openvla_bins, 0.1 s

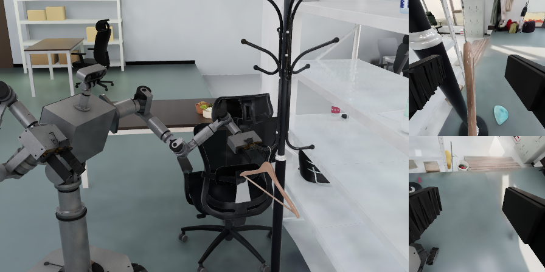R -384 105 1228, 67 74 -5, -19 10 -98, 72. L 243 99 1946, 41 58 -70, -91 21 -36, 72. Base. Camera 1739, 0 -94 -34

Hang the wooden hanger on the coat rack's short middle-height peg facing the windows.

128 128 128 128 128 128 254 130 132 131 119 128 126 255 128 128 128
